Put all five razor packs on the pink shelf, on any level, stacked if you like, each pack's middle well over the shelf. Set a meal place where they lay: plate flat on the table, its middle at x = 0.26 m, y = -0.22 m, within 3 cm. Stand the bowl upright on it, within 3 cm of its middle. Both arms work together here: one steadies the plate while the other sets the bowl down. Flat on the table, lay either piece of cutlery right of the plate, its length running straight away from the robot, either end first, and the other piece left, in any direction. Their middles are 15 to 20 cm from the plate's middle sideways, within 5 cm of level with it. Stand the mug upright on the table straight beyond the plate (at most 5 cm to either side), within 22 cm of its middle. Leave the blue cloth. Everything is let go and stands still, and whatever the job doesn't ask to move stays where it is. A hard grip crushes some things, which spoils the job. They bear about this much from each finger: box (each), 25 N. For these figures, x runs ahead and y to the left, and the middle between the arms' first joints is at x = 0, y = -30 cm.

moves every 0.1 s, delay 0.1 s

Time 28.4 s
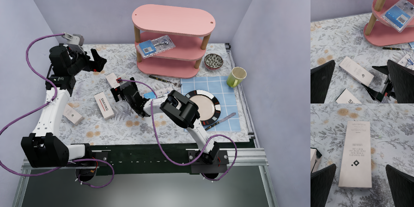C563 R457729393445521581582497556086 L439672397540526588591479464091

R493490500501501503500
R493490500501501503500
R493490500501501503500
R493491500
R495495499
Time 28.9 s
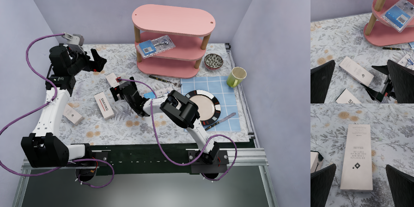C563 R456727394445520581583499556086 L439672397540526588591479464091

R498499499
R500502500
R501502500
R501502500
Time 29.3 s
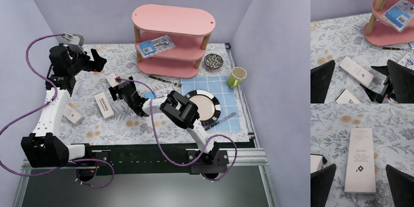C563 R455725393445518582583499556086 L439672397540526588591479464091

R501502500
R501502500
R501502500
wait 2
R499507500
R497513500500500501500
R497523500
R498527500
R498522500501500501500
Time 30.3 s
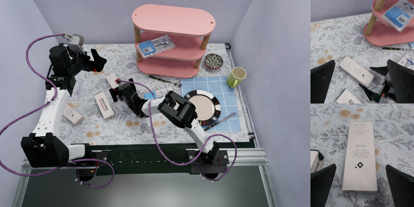C563 R455732393446520582583499556086 L439672397540526588591479464091

R499515499
R499504499
R499498499501500501500
R499496499
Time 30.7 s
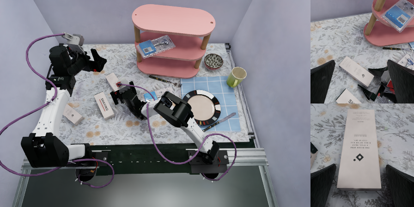C563 R454738394446520582583499556086 L439672397540526588591479464091

R500497499
R500497499
R500497499
R500497499501500500495
R500497499501500500495
R500497499501500500490
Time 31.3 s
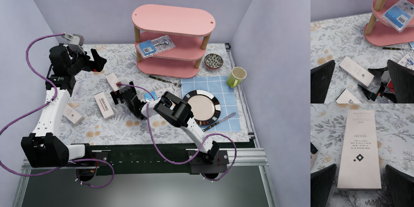C563 R454738394446520582583499555084 L439672397540526588591479464091

R500497499501500501490
R500497500501500501490
R500497500500500500490
R501498500500500500490
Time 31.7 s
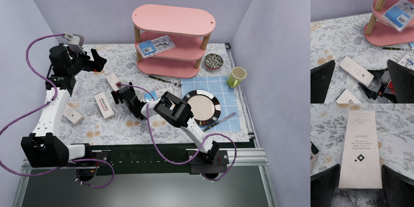C563 R454737393446519582583499555071 L439672397540526588591479464091

R501499500500500500490
R501499500500500500490
R501499500500500500490
R501499500500500500490
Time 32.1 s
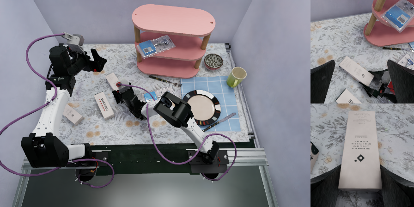C563 R454737393446519582583499555057 L439672397540526588591479464091

R500499500500499500491
R500499499500499500495
R500499500500499500495
R501494499500499500495
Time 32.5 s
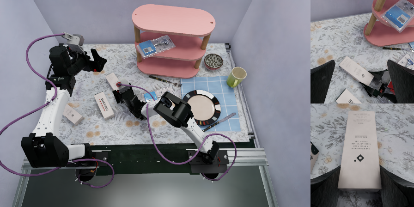C563 R454737393446519582583499555056 L439672397540526588591479464091

R501488499499500499505
R500476499
R499464500500499500500
R498459501
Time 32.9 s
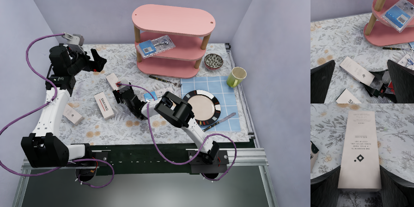C563 R455736393446521582583498555056 L439672397540526588591479464091

R497458501
R497470501
R496482501
R496488502
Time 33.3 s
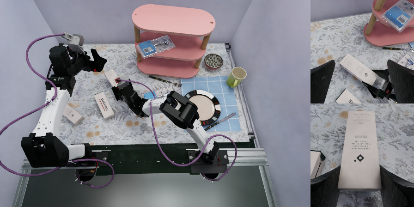C563 R455728393446520582583498555056 L439672397540526588591479464091

R495489502
R495487502
R494486502
R495486502502499503500
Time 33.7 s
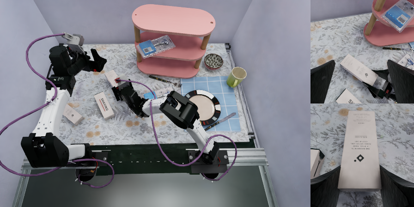C563 R456728392446522582583498555056 L439672397540526588591479464091

R495485503502500503500
R496487502502500503500
R497489502
R499494501
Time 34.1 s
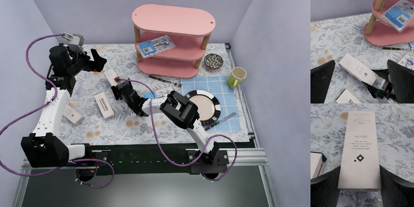C563 R454726393446520582583499556056 L439672397540526588591479464091

R500498501
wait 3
R510500501500502500500
R521499501500504500500
R538494502500506500500
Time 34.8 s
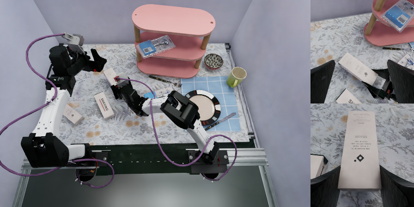C563 R454724393446519582583499556056 L439672397540526588591479464091

R553492503500508500500
R570489506500511501500
R579488507500513501500
R585491505500514500500
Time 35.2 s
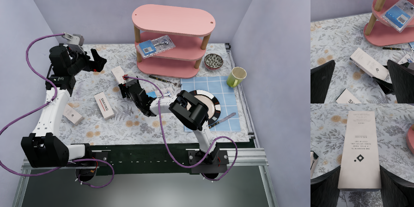C563 R468720393450519584586499551056 L439672397540526588591479464091

R586493503499514500500
R586498502499514500500
R586502501499513499500
R585508500499512498500
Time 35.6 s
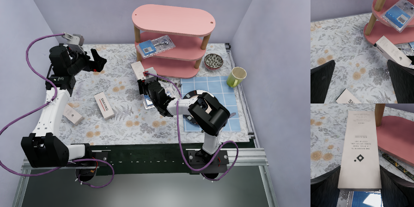C563 R494713395462518591592500539056 L439672397540526588591479464091

R583512499499511498500
R582518499499510497500
R580522499499509496500
R578527499499509496500
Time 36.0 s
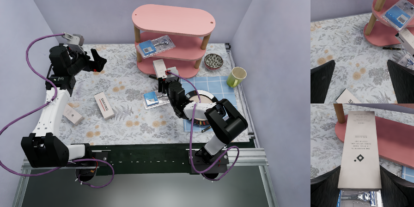C563 R522712396476516596597499525056 L439672397540526588591479464091

R575529498498508497500
R563530503498507497500
R552529508498505498500
R534523520499503499500
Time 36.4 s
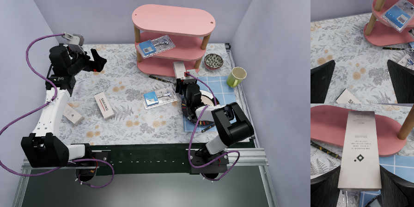C563 R546717398489517598599497512056 L439672397540526588591479464091

R522526528
R510526539497499499500
R501518549
R497515548
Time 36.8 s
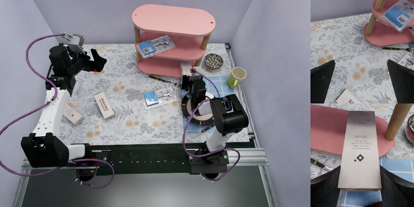C563 R554721408492518598600497508056 L439672397540526588591479464091

R497517541500499500500
R500524526
R502530515
R503533505497500499500
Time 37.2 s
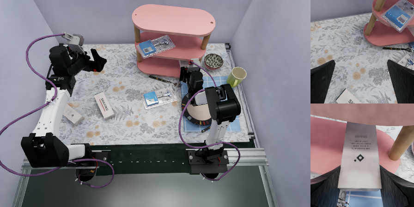C563 R552722421491515598600497510056 L439672397540526588591479464091

R504532501497500499500
R503524500497501500500
R503519499497501501500
R503517499497502502500
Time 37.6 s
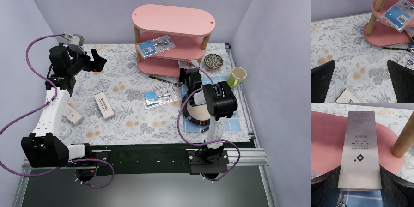C563 R552727421491517598599497510056 L439672397540526588591479464091

R503517498497502502500
R503517498497502502500
R502517498497502502500
R502517498497502502500
R502517498497502502500
R503516498497501501500
R502513498497501501500
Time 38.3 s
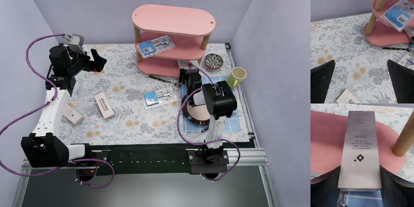C563 R552729421491517598600498509056 L439672397540526588591479464091

R502506499
R502502499
R502501499
R502501499
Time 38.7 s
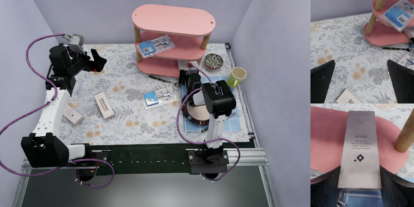C563 R552731421491519598600499509056 L439672397540526588591479464091

R502501499
R502501499
R502501499
R501501499
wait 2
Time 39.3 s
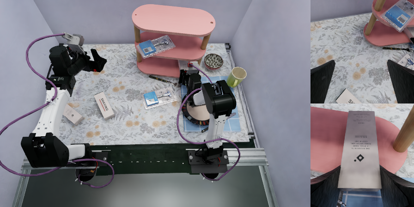C563 R553731421492519598600499508056 L439672397540526588591479464091

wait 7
R500499500500500500523
R500499500500500500523
R500498500500500500518
hold
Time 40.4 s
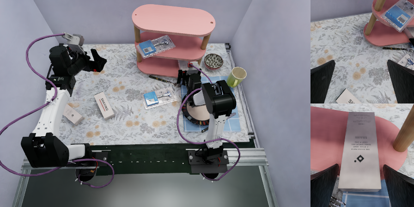C563 R553731421492519598600499508077 L439672397540526588591479464091

R501497491498500499500
R502496482497500499500
R503490474497501499500
R502484473
R497483473
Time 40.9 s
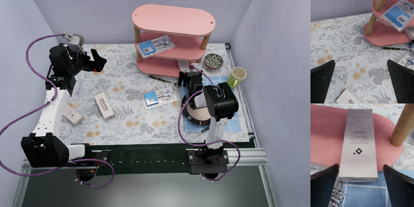C563 R554729416493519598600499508078 L439672397540526588591479464091

R493486473497500498500
R480492471496498497500
R471496470495497497500
R459495466496496496513
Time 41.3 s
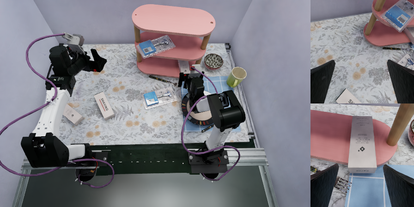C563 R551721409492517598600498508078 L439672397540526588591479464091

R451492463496495496513
R444496459497494496510
R441501456498494497500
R441516455497494496500
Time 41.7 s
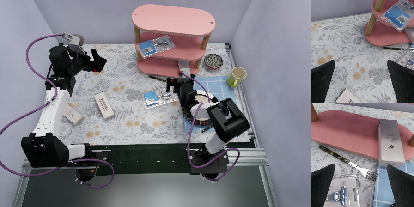C563 R533715398483514597598496518090 L439672397540526588591479464091

R440527455497494496500
R445530460498494496500
R449534465498495496500
R462529473499497496500
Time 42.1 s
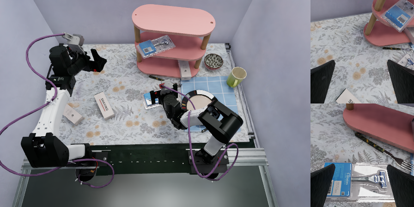C563 R511721383471516594595492530090 L439672397540526588591479464091

R469521480500498498500
R479510489
R484504495501501501500
R489499500
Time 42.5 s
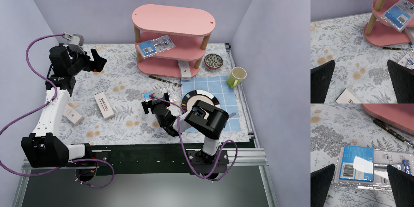C563 R503729375468519593593488535090 L439672397540526588591479464091

R492499502
R494500502
R494502501
R494502501
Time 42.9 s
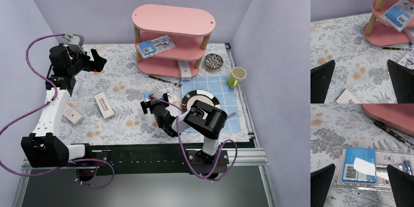C563 R502728375469517593594489534090 L439672397540526588591479464091

R493502501
R494502500
R497503500
R500504499
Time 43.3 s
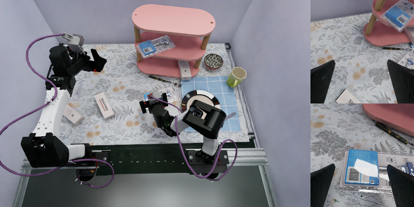C563 R500727375468517593594490533090 L439672397540526588591479464091

R501504500
R501503500
R501502500
hold
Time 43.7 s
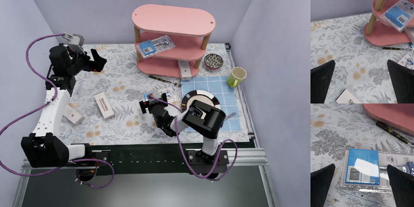C563 R500728375469517593594490533090 L439672397540526588591479464091

hold
hold
hold
hold
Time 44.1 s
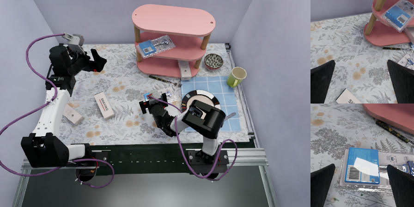C563 R500728375469518593594489533090 L439672397540526588591479464091

R499504500501501501500
R498508500501503502500
R497514500501503502500
R496515500502503503500
R497511500502502504500
R498508501503501504500
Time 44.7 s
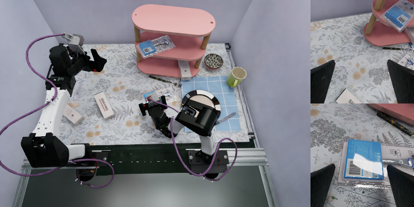C563 R500736375471521594594487532090 L439672397540526588591479464091

R498504501503501505500
R498503501503500504500
R499503500
R500503499
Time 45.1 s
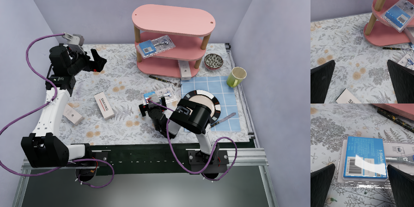C563 R500738375472518594595489530090 L439672397540526588591479464091

R500502498
R500502498
R501502498
R501502498
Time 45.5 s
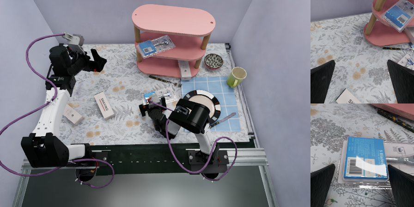C563 R500738375472517594595490530090 L439672397540526588591479464091

R501502498
R501502498
R501502498
R501502498
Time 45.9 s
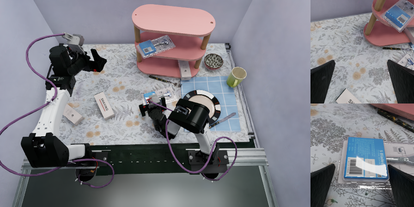C563 R500738376472517594595490530090 L439672397540526588591479464091

R501502498
R501502498
R501502498
R501502499
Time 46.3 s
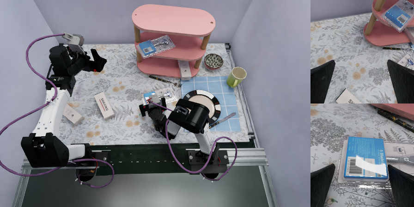C563 R500738375472517594595490530090 L439672397540526588591479464091

R500502499
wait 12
R501501500499500499494
R501501500499500499494
R501501500499500499489
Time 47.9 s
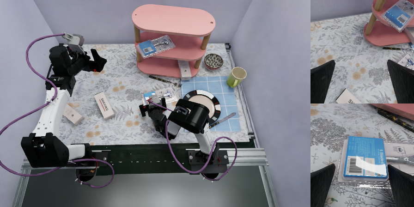C563 R500738375471516594595490531088 L439672397540526588591479464091

R501501501499500499489
R502501501499501499490
R502501501499501499491
R502501501499501499494
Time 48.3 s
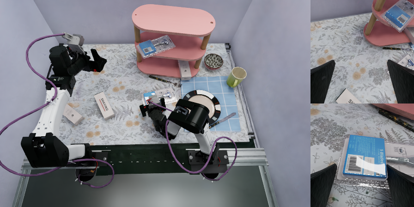C563 R500738375471517594595490531083 L439672397540526588591479464091

R501501501499500499494
R502496500499500499504
R501491500
R500479500
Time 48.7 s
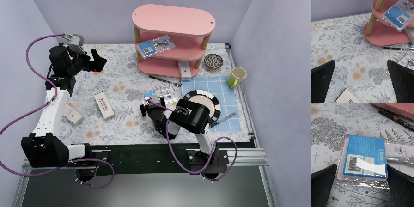C563 R500738375471518594594489531083 L439672397540526588591479464091

R499466500
R498460501502500503500
R496456503504501505500
R494464505505501507500
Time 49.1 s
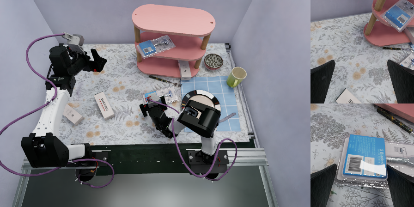C563 R501734373472524593593485532083 L439672397540526588591479464091

R493472506505501507500
R491474507506501509500
R489471508507501511500
R488468509508501512500
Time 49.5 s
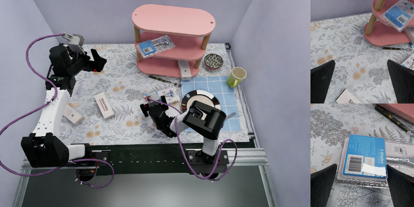C563 R503734372473528592593481533083 L439672397540526588591479464091

R488467509508501513500
R488468509508501512500
R489470508508501512500
R492477506507501510500
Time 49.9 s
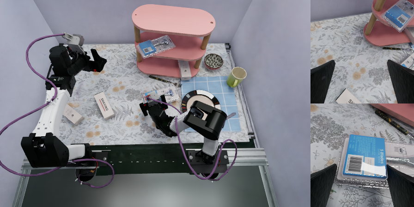C563 R501731373472525593593484533083 L439672397540526588591479464091

R495485504505501507500
R498491503503501504500
R500495502502501502500
R501498501
